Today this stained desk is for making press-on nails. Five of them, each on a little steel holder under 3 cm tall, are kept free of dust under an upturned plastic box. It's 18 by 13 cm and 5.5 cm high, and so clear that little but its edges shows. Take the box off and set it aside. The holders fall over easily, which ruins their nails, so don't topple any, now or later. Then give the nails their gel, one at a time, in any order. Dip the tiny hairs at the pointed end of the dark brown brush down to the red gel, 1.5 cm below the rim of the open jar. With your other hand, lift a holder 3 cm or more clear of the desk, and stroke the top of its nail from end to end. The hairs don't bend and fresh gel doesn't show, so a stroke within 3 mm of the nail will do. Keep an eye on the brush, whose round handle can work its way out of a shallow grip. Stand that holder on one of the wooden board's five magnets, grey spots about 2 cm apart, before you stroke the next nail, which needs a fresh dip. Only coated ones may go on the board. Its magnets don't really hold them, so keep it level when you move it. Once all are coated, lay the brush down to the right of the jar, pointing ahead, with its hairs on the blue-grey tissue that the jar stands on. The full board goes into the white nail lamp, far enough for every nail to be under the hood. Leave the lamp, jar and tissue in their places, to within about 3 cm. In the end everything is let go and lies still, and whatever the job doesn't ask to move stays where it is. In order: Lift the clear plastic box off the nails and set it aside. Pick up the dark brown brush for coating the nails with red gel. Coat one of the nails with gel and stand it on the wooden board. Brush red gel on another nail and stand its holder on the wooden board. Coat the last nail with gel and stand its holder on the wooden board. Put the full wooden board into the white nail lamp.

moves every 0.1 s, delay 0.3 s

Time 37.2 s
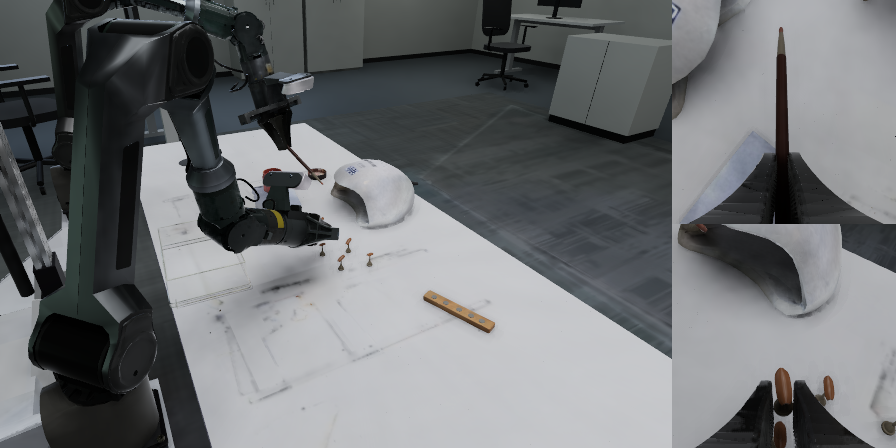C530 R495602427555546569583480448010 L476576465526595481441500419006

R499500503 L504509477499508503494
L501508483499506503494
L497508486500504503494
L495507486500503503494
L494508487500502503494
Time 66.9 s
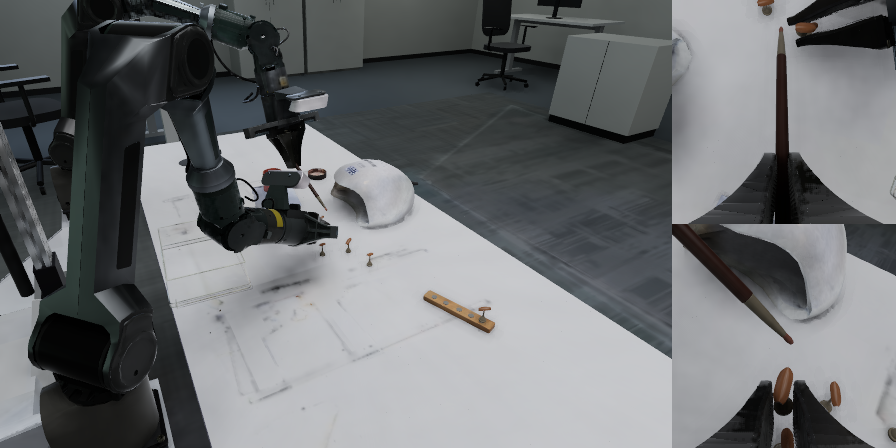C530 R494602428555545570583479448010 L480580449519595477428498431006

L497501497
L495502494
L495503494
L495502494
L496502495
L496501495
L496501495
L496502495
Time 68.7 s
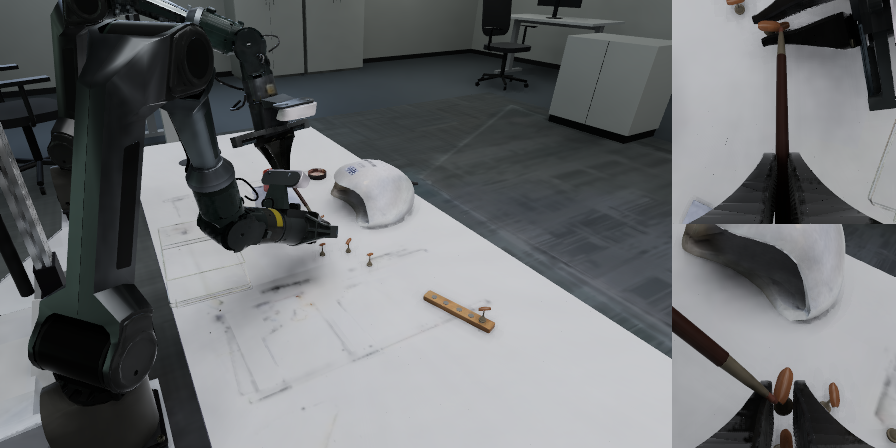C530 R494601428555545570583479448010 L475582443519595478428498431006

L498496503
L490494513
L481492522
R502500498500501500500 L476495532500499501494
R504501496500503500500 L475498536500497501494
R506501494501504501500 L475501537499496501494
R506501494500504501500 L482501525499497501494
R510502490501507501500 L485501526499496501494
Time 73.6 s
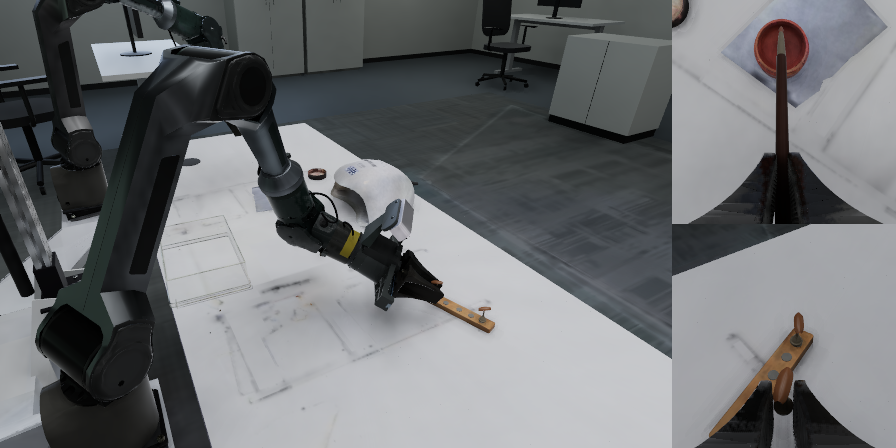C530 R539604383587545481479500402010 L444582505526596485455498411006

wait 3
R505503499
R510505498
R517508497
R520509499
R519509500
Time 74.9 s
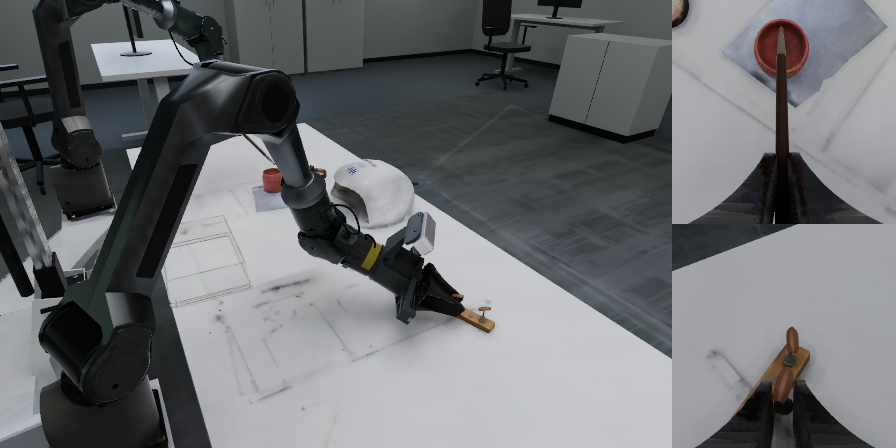C530 R547608380587545479476499403010 L444582505526596485455498411006

R507503502
R507503502
R507503502
R506502503
R504502503
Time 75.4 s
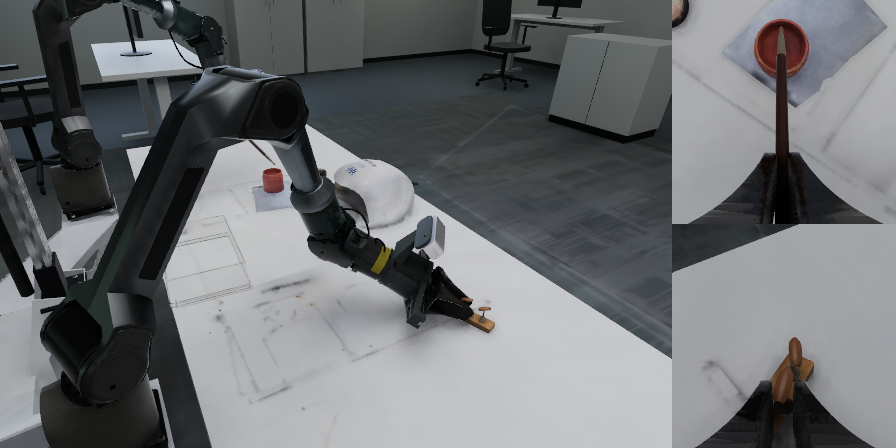C530 R550609379587545479476500403010 L444582505526596485455498411006

R502501503
R501501504
R501501504
R501501504
R500501503
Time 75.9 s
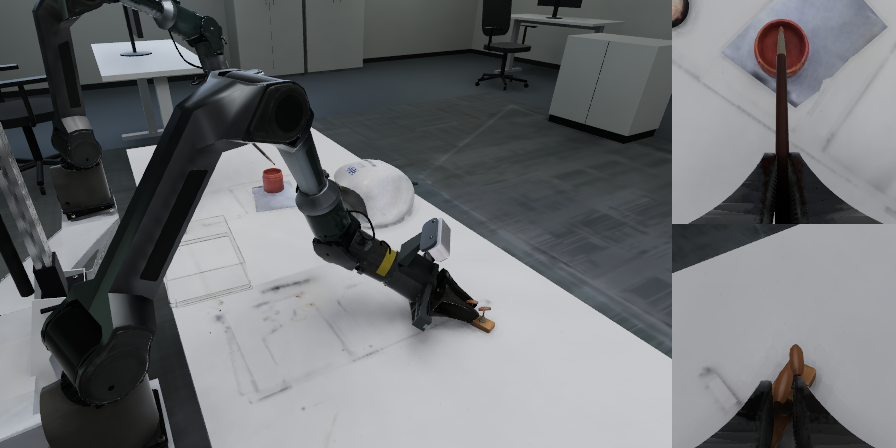C530 R552610379587545479476500403010 L444582505526596485455498411006

hold
hold
hold
hold
hold
R500502499
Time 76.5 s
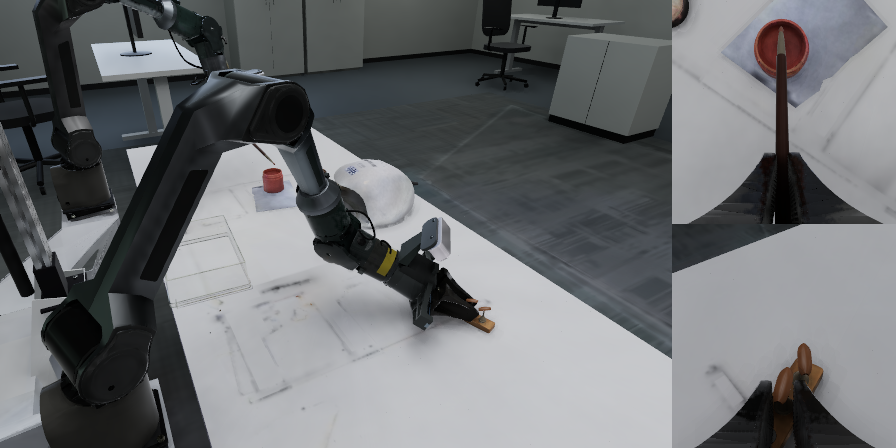C530 R552610380587546480478500402010 L444582505526596485455498411006

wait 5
R500500500500501500504
hold
R498499500499500500507
R497498500500500500506
R494497501
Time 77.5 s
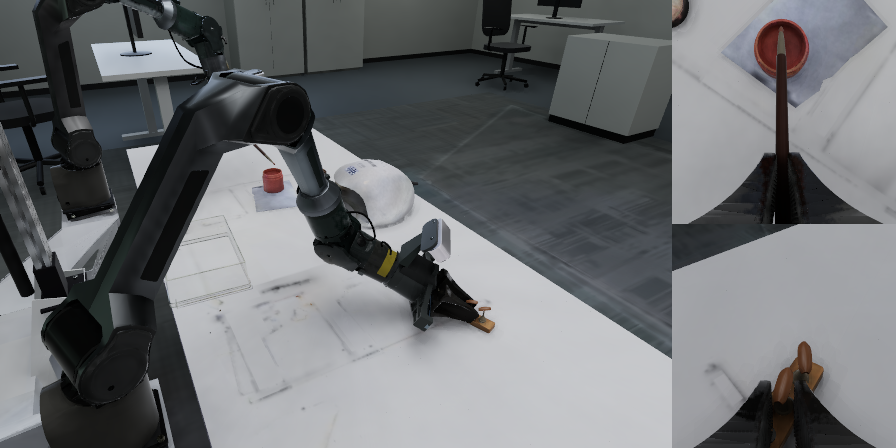C530 R552610380587546480478500402011 L444582505526596485455498411006

R492495501
R485489502
R479482504
R479479504
R483479503
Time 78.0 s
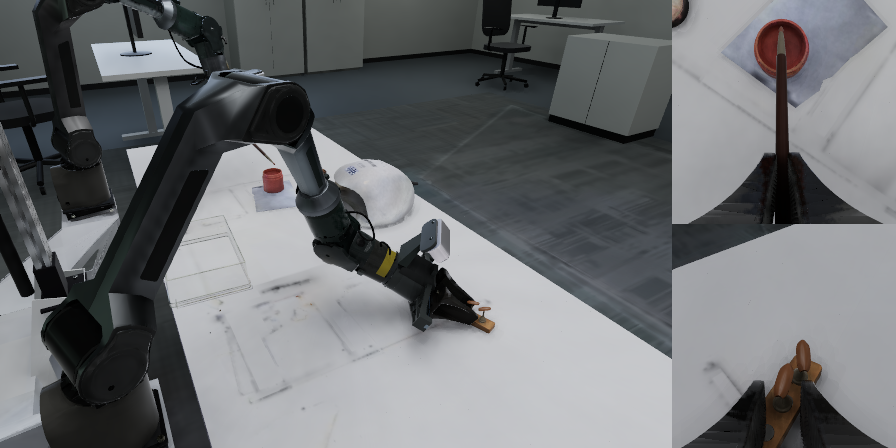C530 R551610380587546480478500402018 L444582505526596485455498411006

R487485502499498499500
R489490503498496499500
R485493507498489499505
R482493512499483498505
R478494517500478498500
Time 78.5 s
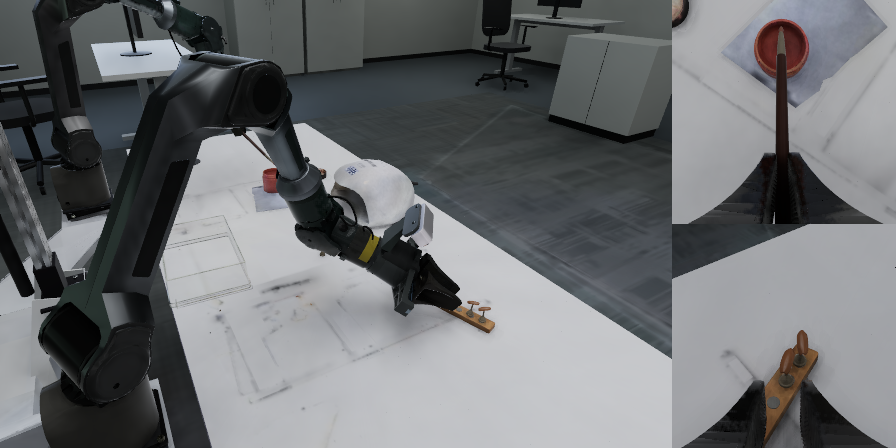C530 R545605382586547481479501402018 L444582505526596485455498411006

R477495521501476499500
R476495522501475500500
R475495522501475500500
R475495522501475500500
R475495520501476500500
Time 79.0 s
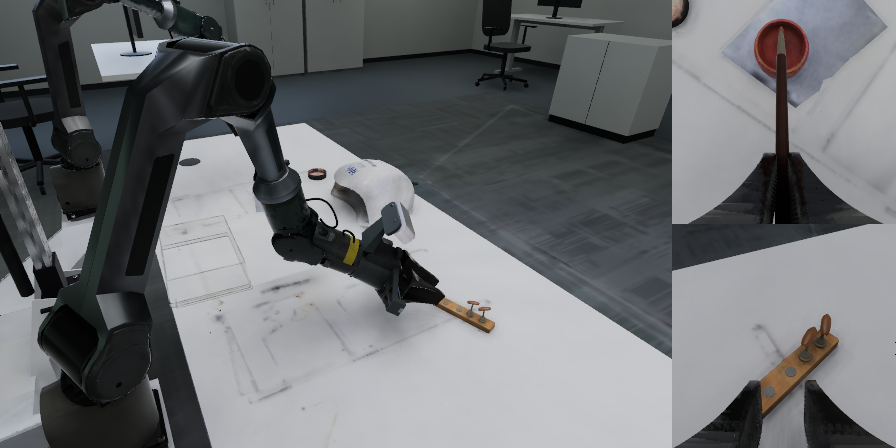C530 R538604385589546502503498400022 L444582505526596485455498411006

R475495520501476499500
R475495518501476499500
R476495517501476499500
R477493517501476498500
R477492518502476498500 L500503500
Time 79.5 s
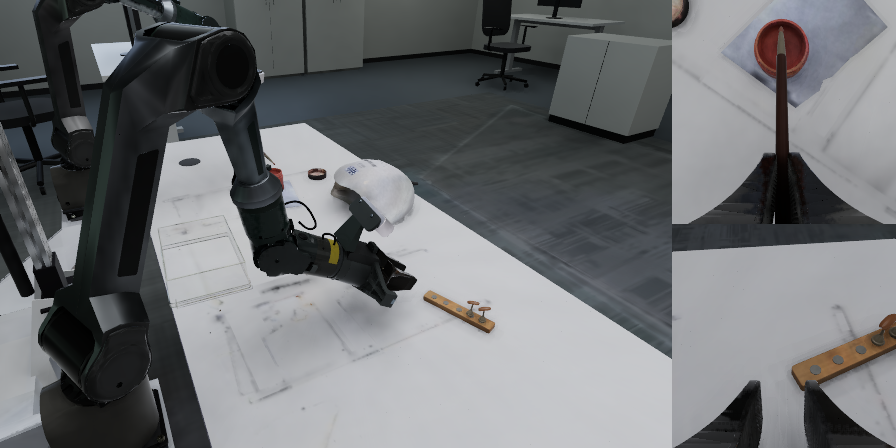C530 R527604393582547532537499407022 L444582505526596485455498411006

R477492518502476498500 L500506500
R477493517502478498500 L500512500
R479493515502480498500 L500516499
R485493512502485498500 L499516499
R489494510502489498500 L499515499
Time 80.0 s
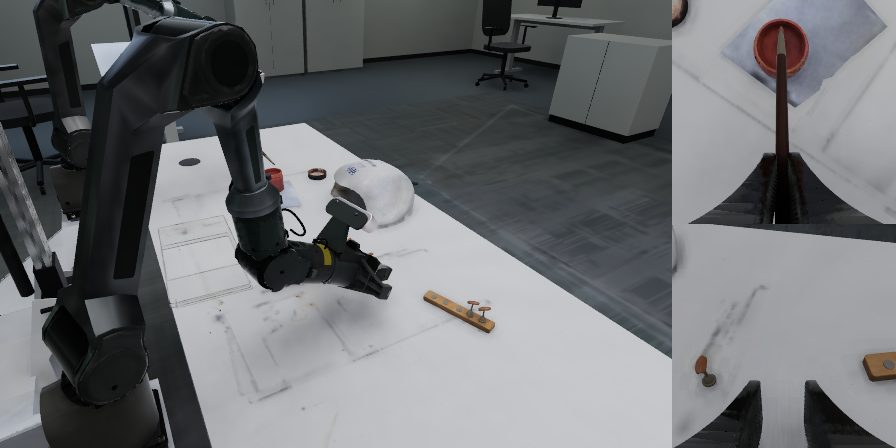C530 R518604400566548558566500425022 L444582505526596485455498411006

R491495509502492498500 L499513498
R492496509502494498500 L499512498
R495496506502497498500 L499509498
R496498506502498499500 L499508498
R496500507 L499508498
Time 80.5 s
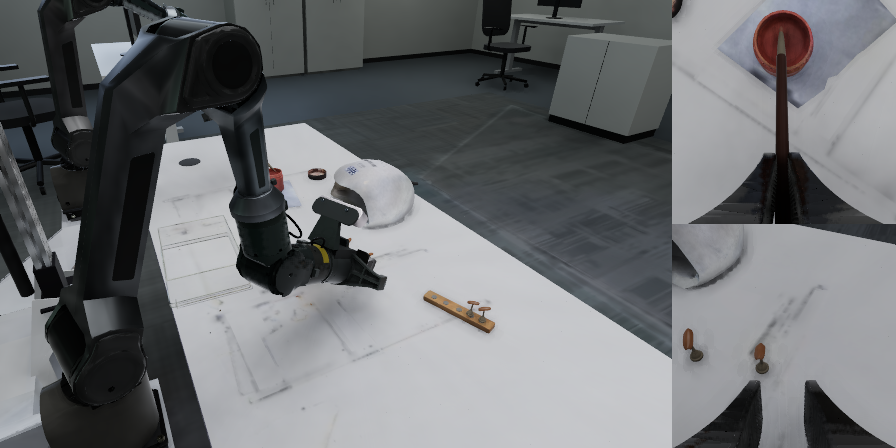C530 R512604404554548569579500439022 L444587505526596485455498411006

R496500508502498499500 L499508497
R497499509502497499500 L499507497
R498498508502498499500 L499507497
R499496507 L499506497
R499496506 L499505497
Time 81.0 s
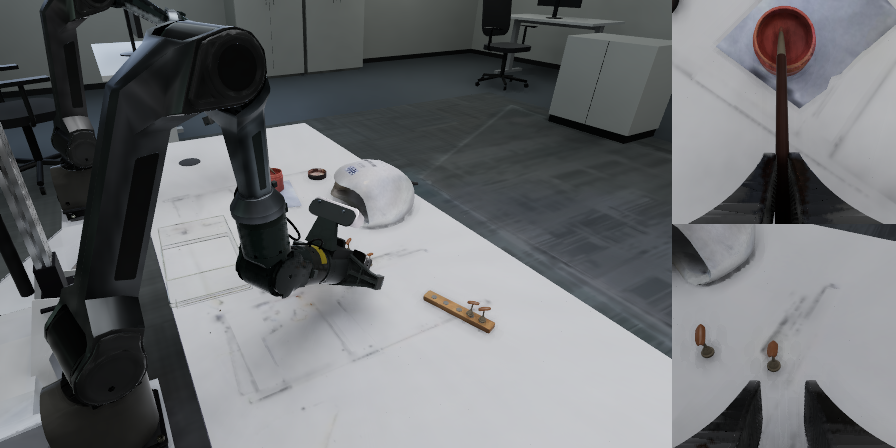C530 R511605406552548571580500441022 L444589505526595485455498411006

R499496505 L499504497
R499496505 L499504497
R499496505 L499503497
R499496505 L499502498
R500496504 L499502499
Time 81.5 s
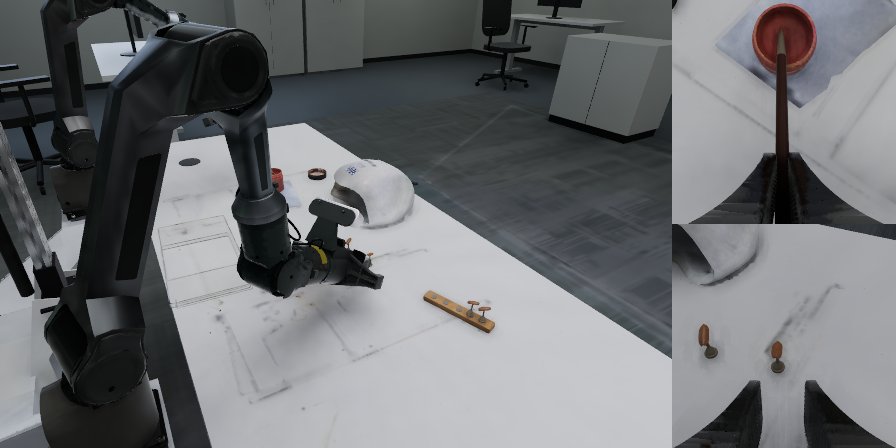C530 R511605406552548571581500441022 L444590505526595485455498411006

R501497502
R501498501
hold
hold
hold
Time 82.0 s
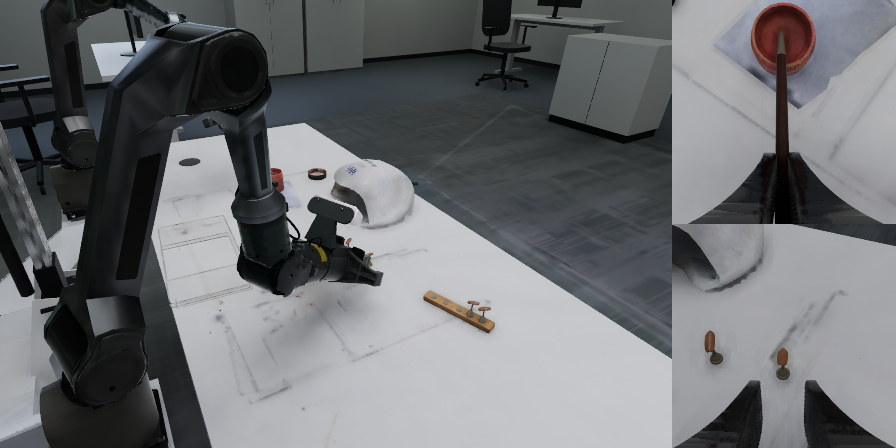C530 R510604408551546572582500442022 L444590505526595485455498411006

R502503503 L499499500
R504506505 L499497500
R507512509 L500492500
R508515511 L500488500
R506511509 L500489500
R506510508500500499500 L500485501
R507509508 L502482502
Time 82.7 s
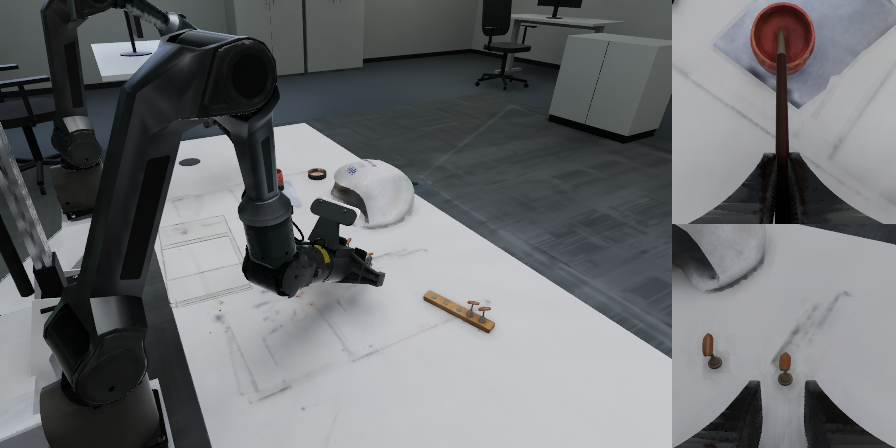C530 R512607410551546573582501443022 L444590505526595485455498411006

R506508507 L503481502
R505506506 L504481502
R505505505 L504481502
R505505505 L503481502
R505506505 L503482502
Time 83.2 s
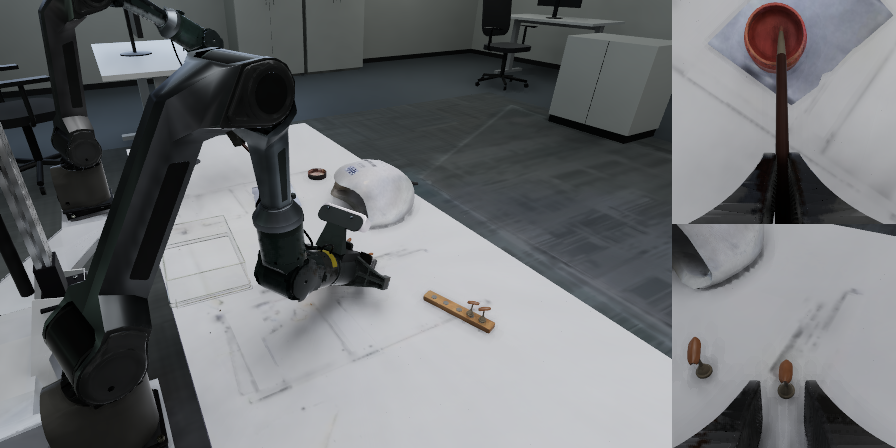C530 R514611414551545573582501443022 L443588504524596484455497411006

R504507505 L503483502
R503506503 L503486502
R502506501 L503488502
R501505500 L503489502
R501505499 L504489503
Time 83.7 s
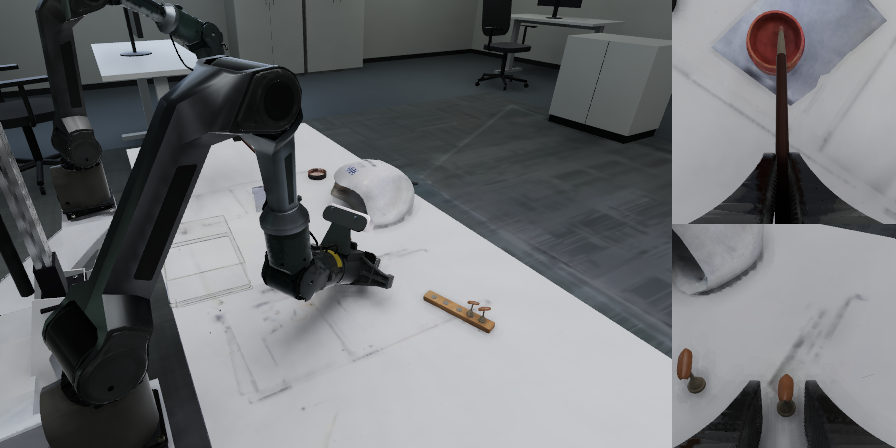C530 R516612417551544574582501443022 L443585504524596484455497411006

R500504498 L504489503
R500504498 L503491502
R500504498 L501495501
R500504498
R500503498
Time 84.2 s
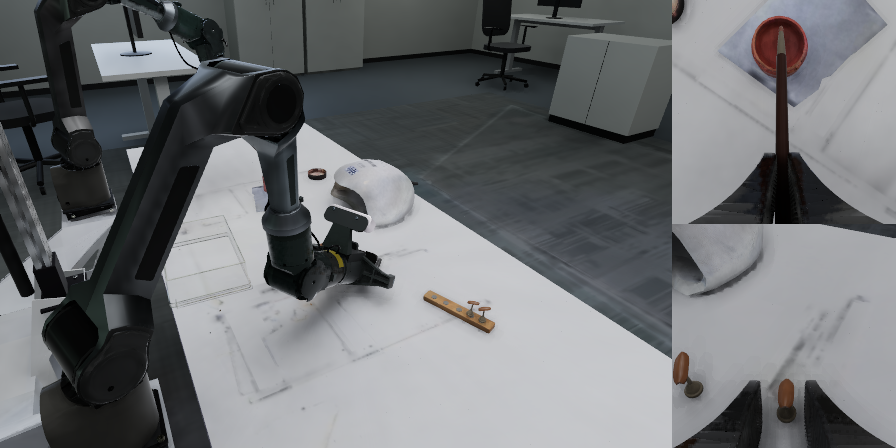C530 R516613417551544574582501443022 L444583504525596485455498411006

R500502498
hold
hold
R500501499499500500492 L501500499
R500501499499500501492 L501499498
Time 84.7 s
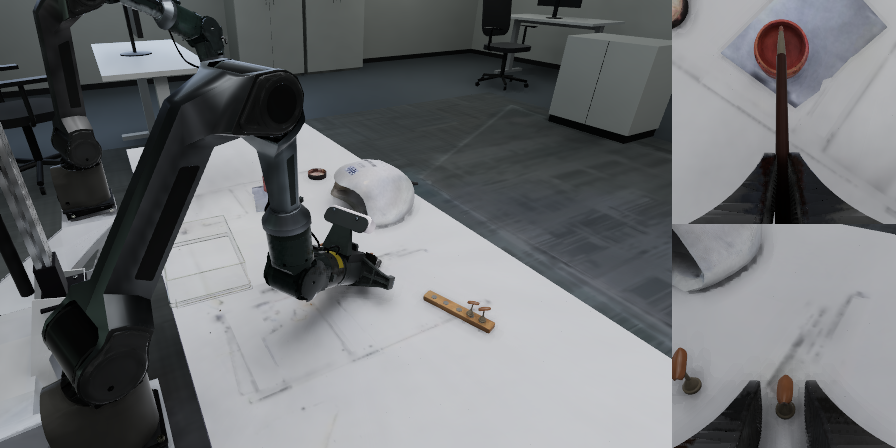C530 R516613417551545573582500443022 L444582505526596485455498411006

R500501499499500501490 L503498495
R499501499499500501494 L505498492
R499501499500500501495 L514498481499503499494
L521498472499505499494
L524498471500506499494
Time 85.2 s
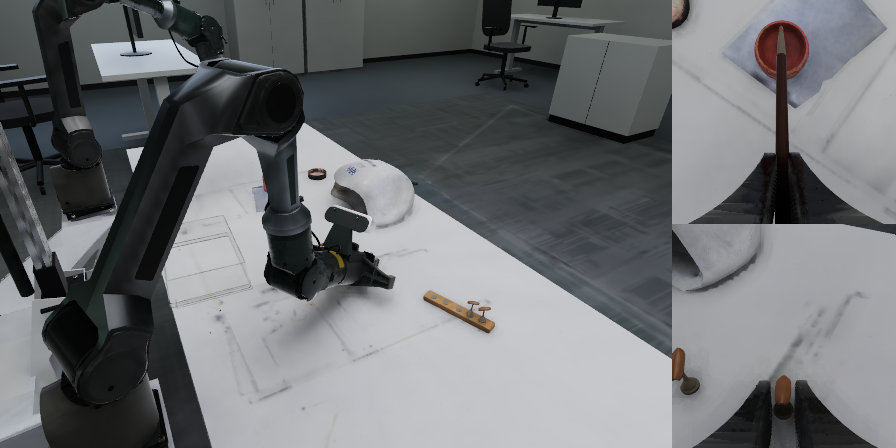C530 R517613417551545573582500442011 L444581504526596485455498411006

R499499500 L526497469500506499494
R499498500 L528497469500506499494
R499497500 L528498468500506499494
R499497500 L520501478500504500494
R499491500 L520503478500504501494
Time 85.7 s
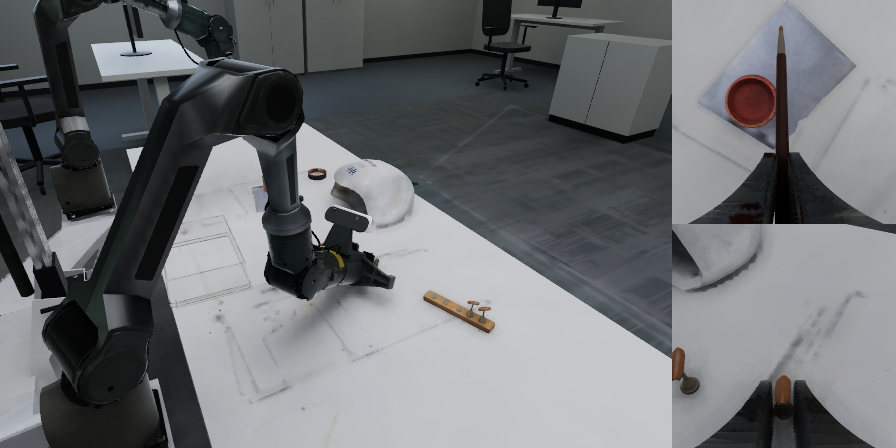C530 R517613417551546573582500442010 L452580493524595482448497415006

R499486501 L523504475500505501494
R499481501 L527503470500506500494
R499483502 L520504476500505500494
R495482504501499498490 L520503476500505500494
R491481505500499497490 L523503474500505500494
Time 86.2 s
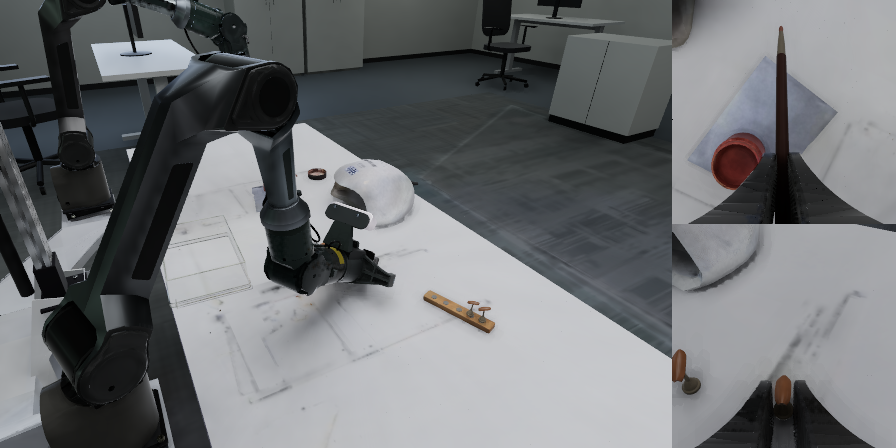C530 R516612417551547572582500442010 L462579481523595481441498419006

R489479507500499496491 L527503470500506501494
R492483505501499497491 L520504476500505501494
R485487509499499495491 L519504476500505501494
R477489513498498493491 L520504472500505501494
R471489516497498492491 L524503468500506501494
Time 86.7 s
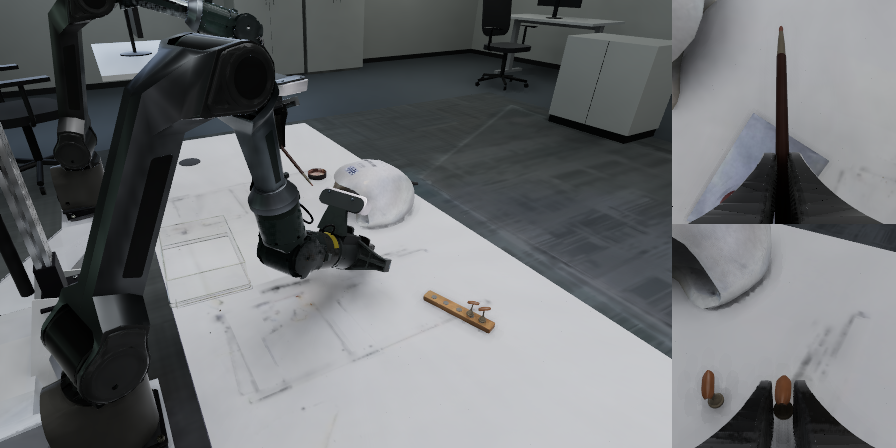C530 R514606418551547572582499443010 L471578471523595479435499424006

R480490511499499493491 L517504476500504501494
R481492511499500493491 L511506480499503502494
R481493512498499493491 L507507483
R480491513499499493491 L506508484
R483491511499499493491 L505507485500501501494
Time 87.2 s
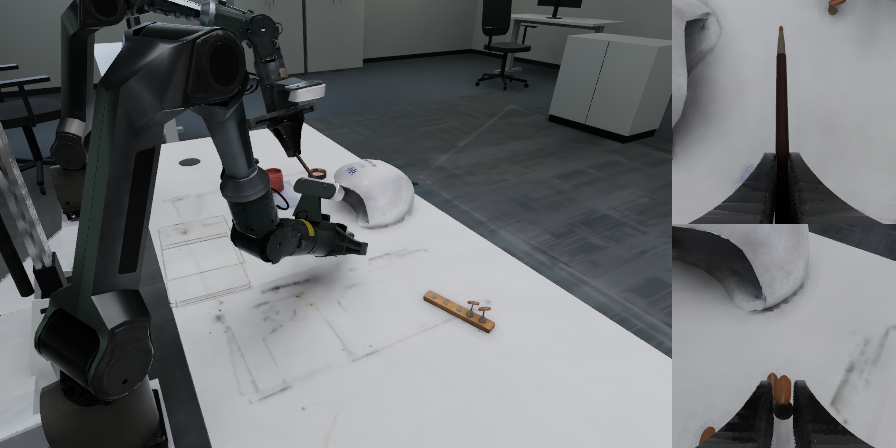C530 R505604422551547572584491446010 L480578459522595478429500430006

R488490509500500494491 L504507488
R492490508501500495491 L501506490
R494490508502500496491 L499506492
R494490508502500496491 L498507492
R494489509502500495491 L497507492
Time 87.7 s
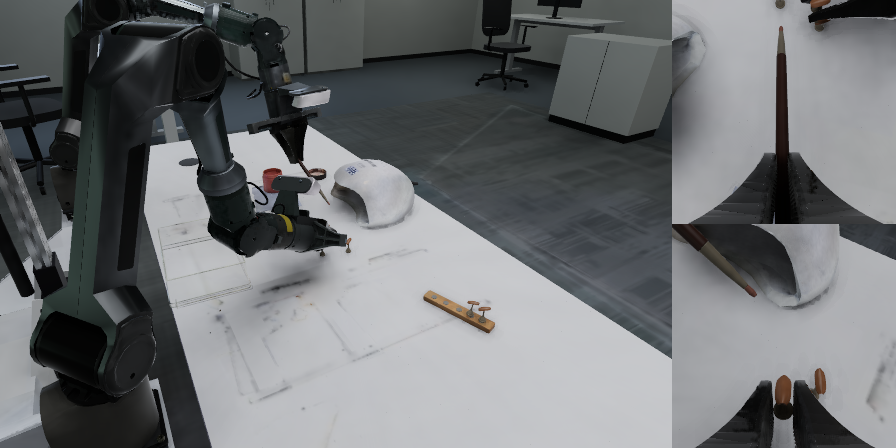C530 R497604426553548570584483448010 L481579453519595477427498431006

R497489508502500496491 L498505494
R500489506503500497491 L497504495
R502490505503500497491 L497503494
R502490505503500497491 L497503495
R502490505503500497491 L498503497
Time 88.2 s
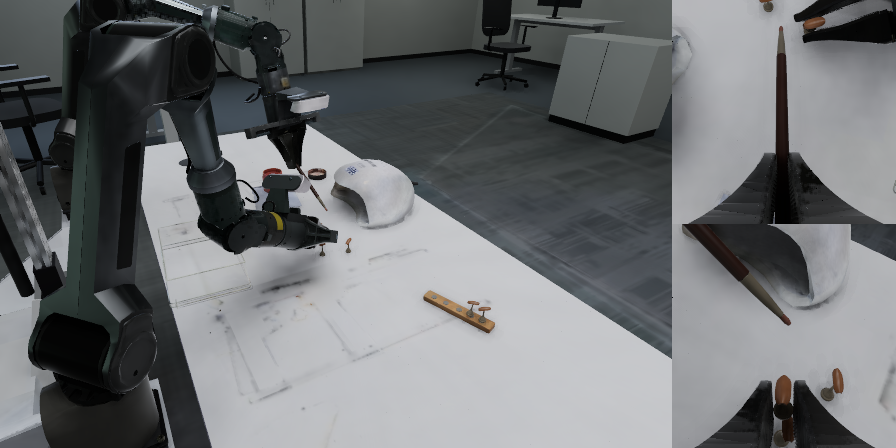C530 R494604427554548569583480449010 L481580450518596477427497431006

R502490505504500498491 L499503499
R502491504503500498491 L500503500
R502492503503500498491 L500503500
R501495502 L500503500
R501497501 L500502500
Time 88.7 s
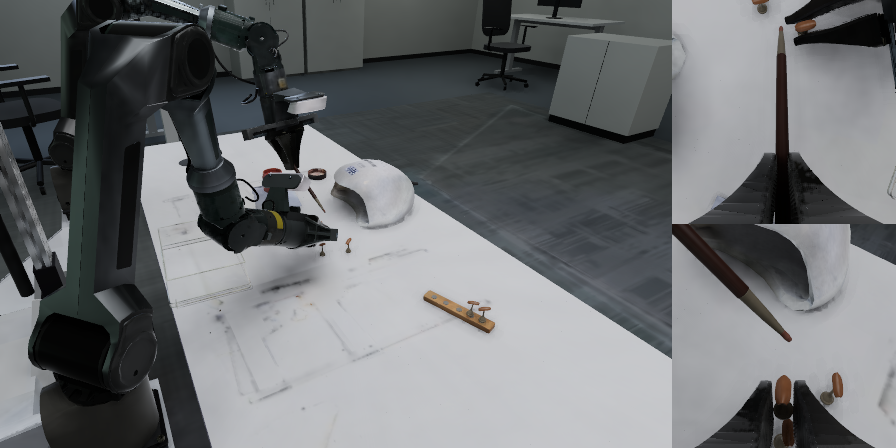C530 R494603428554547569583479449010 L480580448519596477427498431006

R500499501
hold
hold
L498500498
L497500496
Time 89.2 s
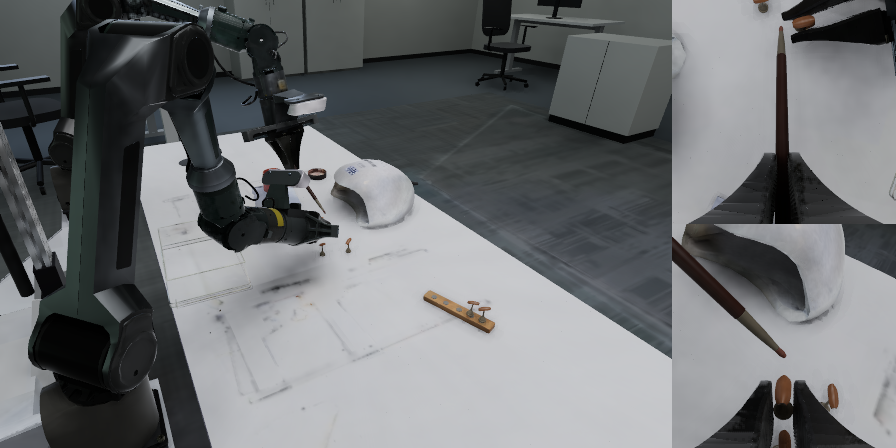C530 R495601428555545570583479448010 L480581448519596477428498431006

L496501495
L496502494
L496501494
L496500495
L496498495
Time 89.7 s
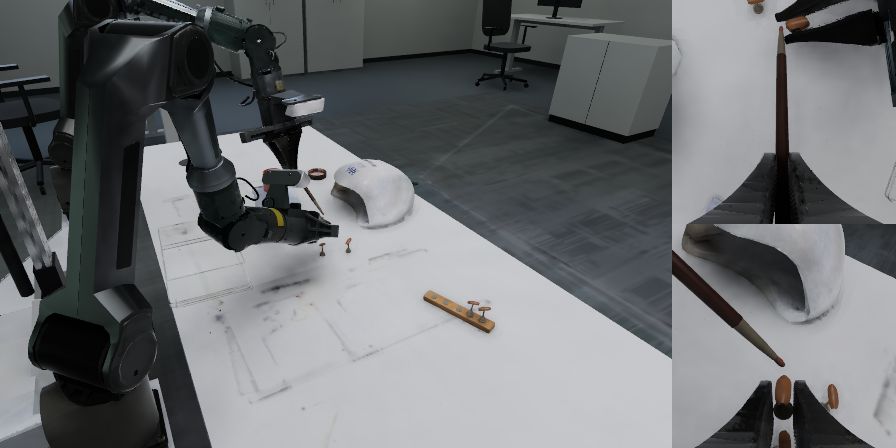C530 R495601428555545570583479448010 L479581447519596477427498431006

L496498494
L496499494
L496500494
L496500495
L496500495
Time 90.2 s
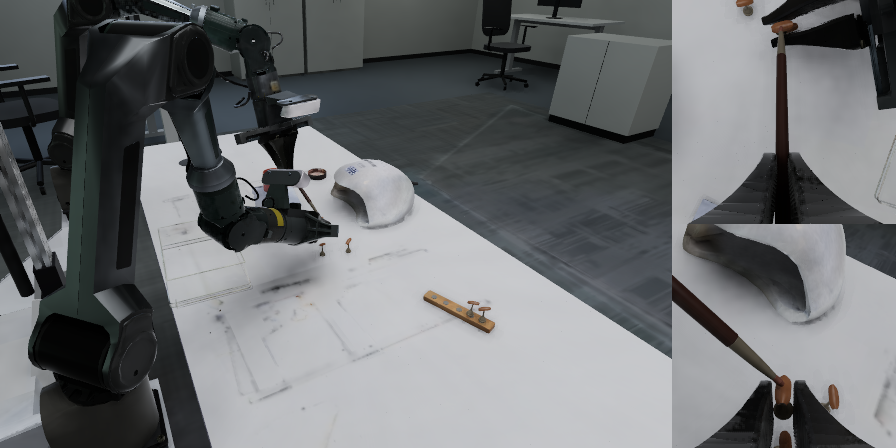C530 R495601428555545570583479448010 L477581445519595477427498431006

L497501496
L498501498
hold
hold
hold
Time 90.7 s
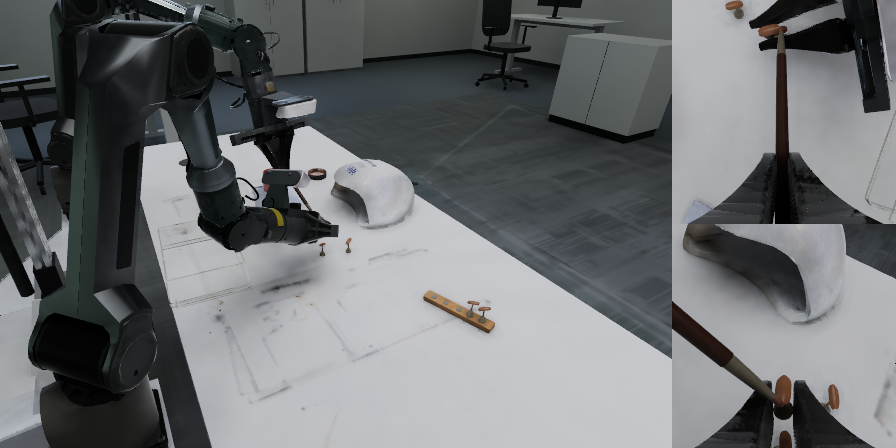C530 R495601428555545570583479448010 L475580443519595477427498431006

hold
L499498502
L499495504
L490493514
L481492522
R502501498500502500491 L475495533500498501494
R504501496500504500491 L474499536500497502494
R506501494501505501491 L475502537499496502494
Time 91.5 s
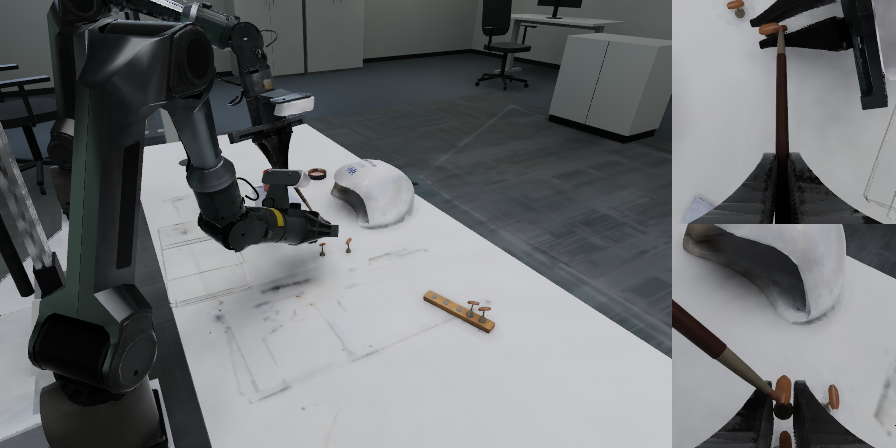C530 R495601428555545570583479448010 L474579444520595478428499431006

R505501495501504501491 L483502525499497501494
R509501491501507501491 L485502526499497501494
R513502486501511501491 L484502530499495501494
R516503482502514501491 L482503537499494500494
R513504485501511501491 L486502529499495500494
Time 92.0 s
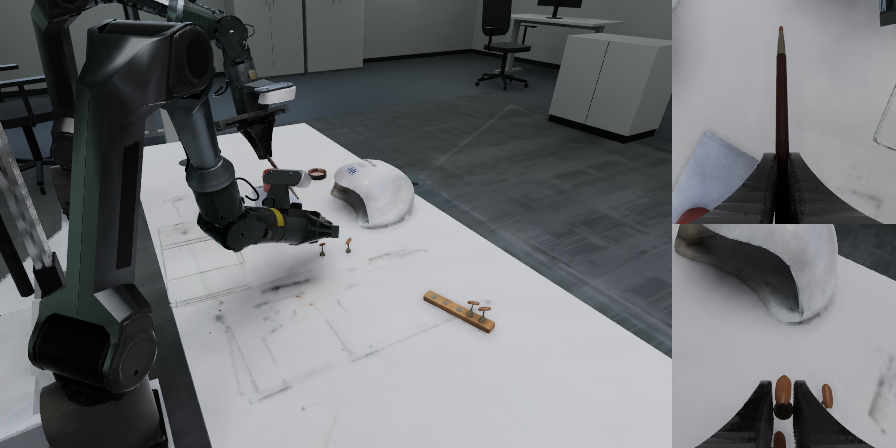C530 R495601428557544569582479446010 L465578458521596480431499427006

R513505484501512502491 L486503528499496500494
R514506482500513502491 L486502532499495500494
R516506480501515502491 L483503537499494500494
R513506483500512501491 L487502529498495500494
R513505484501512501491 L486503528498495500494
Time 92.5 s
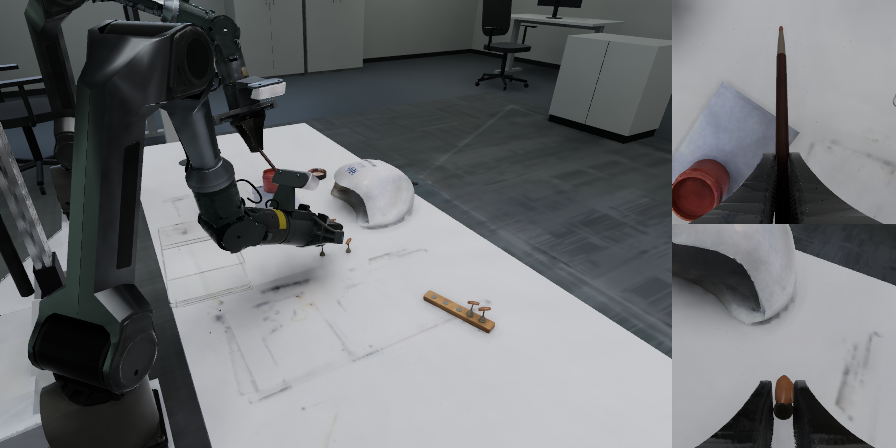C530 R501600423566542562573482434010 L459579471522596481438499422006

R514504484501513501491 L484503531498495500494
R517504481502515502491 L482504536499494501494
R513504484501512502491 L485503527499496501494
R514505483501512502491 L485504527498496501494
R516505482501514501491 L483505530497495501494
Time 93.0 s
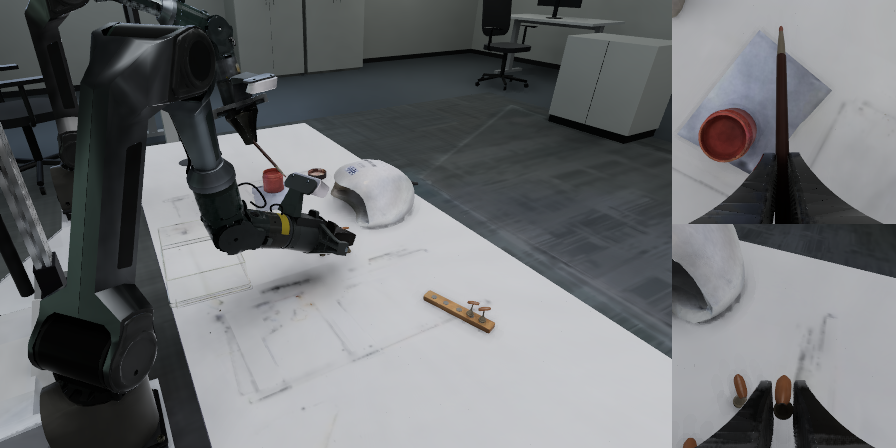C530 R507600417576542550560485422010 L453580486525596484445500416006

R519505479501516501491 L481507536497494502494
R524505473502520502491 L484506532497495501494
R527505469502523502491 L488504527498496501494
R529505467502524502491 L494502515
R529506466502525502491 L498501507
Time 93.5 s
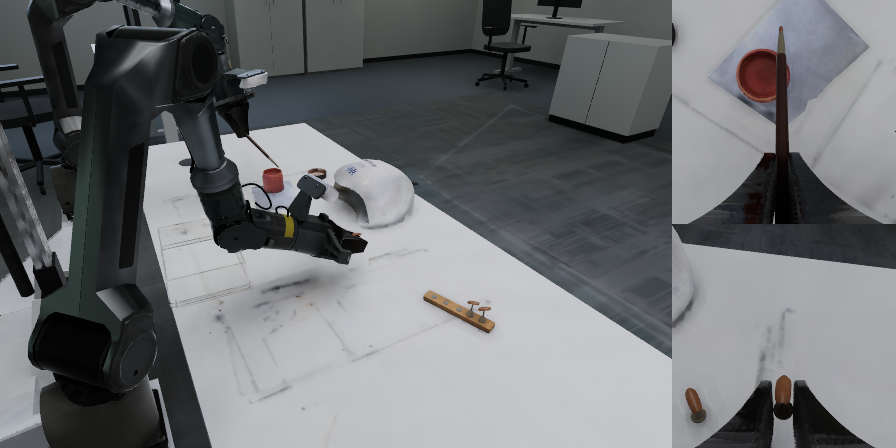C530 R512601412583542538546489412010 L446581499526596486453500412006

R529507466502525503491 L500501502
R528508466503525503491
R526509467502524503491
R523509469502522502491
R518508474501517502491
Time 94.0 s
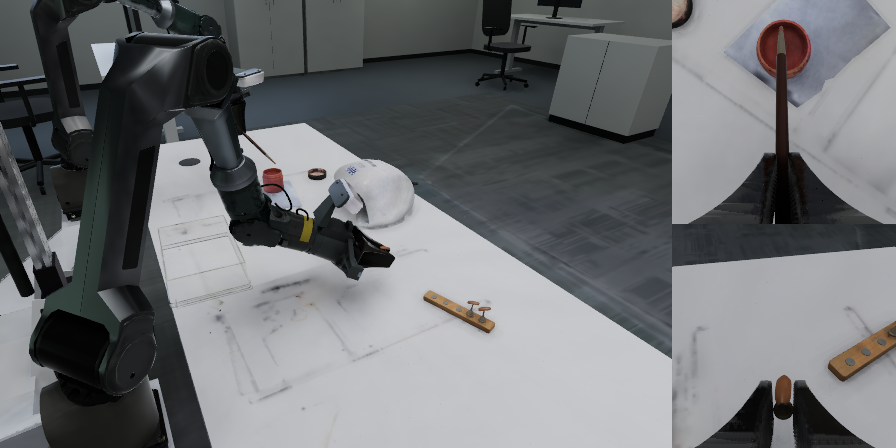C530 R522601403590542515519494402010 L444581504526596487456500410006

R515507478500514502491
R512506481500512502491
R510506483500511502491
R509506484500510501491
R508506486499508501491
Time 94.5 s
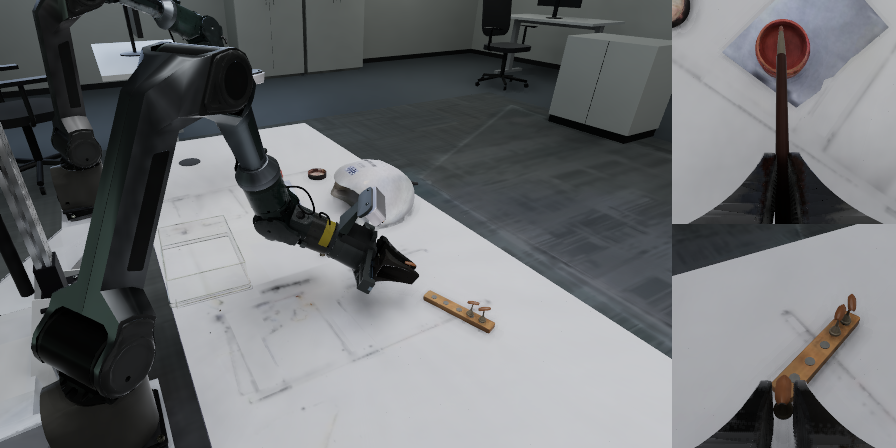C530 R531602393589544491491499400010 L444582505526596486455498411006

R506506488499507501491
R505506488499506502491
R505505488499506502491
R506505488499507502491
R504506490499505501491
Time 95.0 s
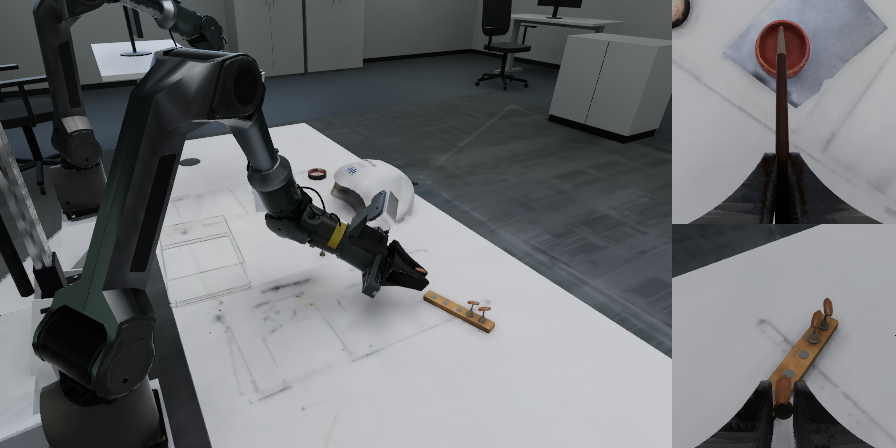C530 R535603390588544483480501402010 L444582505526596485455498411006

R502506492499503501491
R500505493
R500505494
R500505494
R500505494
